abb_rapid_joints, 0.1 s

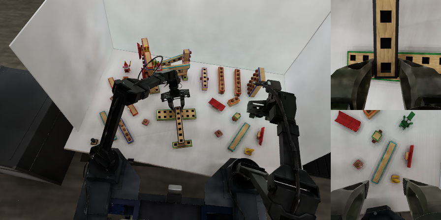R joints -14 -36 42 -1 69 -5, 218 -339 269, 23 -8 -97, -16 -99 5, 55. L joints -31 38 -6 -25 73 -26, 336 -6 82, -39 -23 -89, -14 97 -19, 31. Camera -197 31 996, 50 3 -87, 7 -100 1
T_ROB_R: MoveAbsJ [-13.9,-36.5,41.9,-0.7,69.4,-4.8], vmax, fine, tool0;
T_ROB_R: g_MoveTo 54.6;
T_ROB_L: MoveAbsJ [-30.5,37.8,-6.1,-25.1,73.4,-26.4], vmax, fine, tool0;
T_ROB_L: g_MoveTo 31.4;

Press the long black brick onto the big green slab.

T_ROB_R: MoveAbsJ [-16.3,-33.6,41.9,0.4,68.6,-3.8], vmax, fine, tool0;
T_ROB_R: g_MoveTo 55.7;
T_ROB_L: MoveAbsJ [-30.0,38.2,-5.0,-25.6,73.7,-25.9], vmax, fine, tool0;
T_ROB_L: g_MoveTo 0.0;
